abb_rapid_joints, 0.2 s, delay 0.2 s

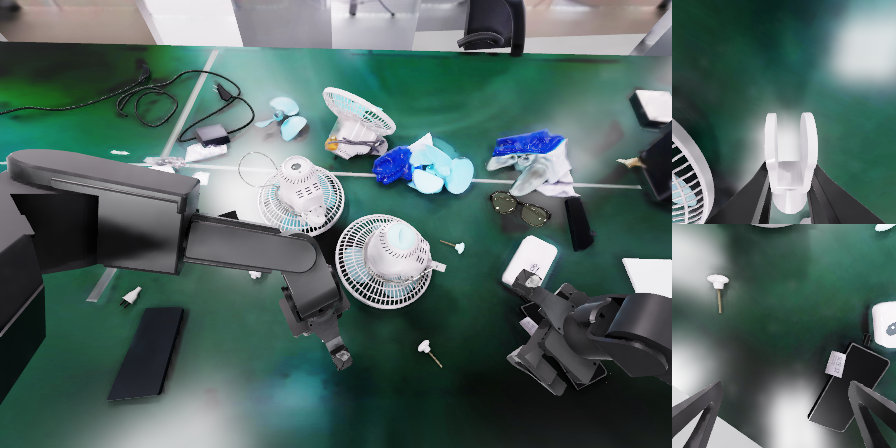R joints 13 63 34 -125 -40 -4 61, 303 -272 135, 15 15 -98, 70 -71 0, 99. L joints 55 -22 -107 99 18 -55 -54, 351 73 62, 2 2 -100, -48 88 1, 24. Torso joints 20. Base. Camera 215 28 633, 51 2 -86, 1 -100 -1
T_ROB_R: MoveAbsJ [12.7,62.9,33.8,-125.2,-39.9,-3.8,61.3], vmax, fine, tool0;
T_ROB_R: g_MoveTo 99.2;
T_ROB_L: MoveAbsJ [54.9,-21.6,-107.3,98.8,17.9,-55.4,-53.6], vmax, fine, tool0;
T_ROB_L: g_MoveTo 24.0;
Set_torso [20.0];
Set_base [0.0,0.0,0.0];

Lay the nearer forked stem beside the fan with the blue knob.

T_ROB_R: g_MoveTo 99.8;
T_ROB_L: MoveAbsJ [51.1,-14.6,-106.5,97.4,24.4,-51.9,-63.4], vmax, fine, tool0;
T_ROB_L: g_MoveTo 0.0;
